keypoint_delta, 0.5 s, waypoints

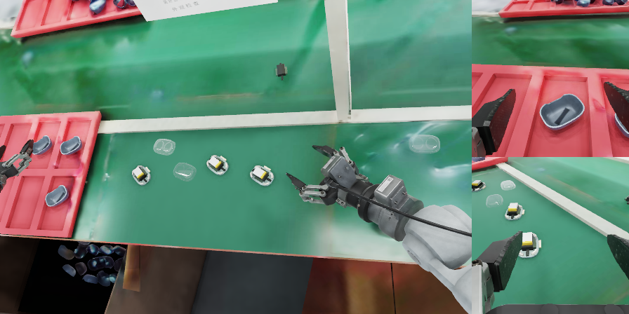R -66 746 337, -67 35 66, 70 1 71, 80. L -793 740 472, -6 38 93, 100 0 6, 79. Camera 846, -24 87 43, 96 27 0

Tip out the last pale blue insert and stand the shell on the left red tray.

R500500500504501502497501497 L500500499507500500498500501
